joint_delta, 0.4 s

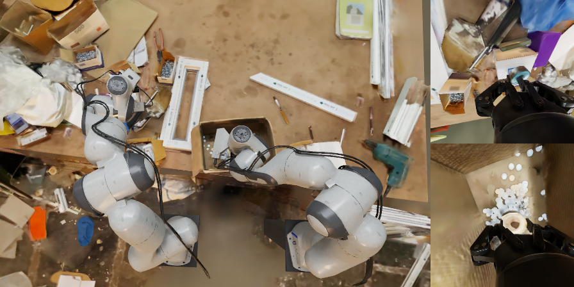R joints 25 24 16 -129 -12 152 147, 402 53 33, 0 2 -100, 99 -15 -1, 64. L joints 30 28 -7 -111 29 161 -11, 656 600 135, 32 28 -91, -20 95 22, 26. Camera 174 135 1285, 20 1 -98, 4 -100 0

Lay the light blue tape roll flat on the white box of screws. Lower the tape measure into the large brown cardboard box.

R511501487499493497505461 L494532514519511523496474
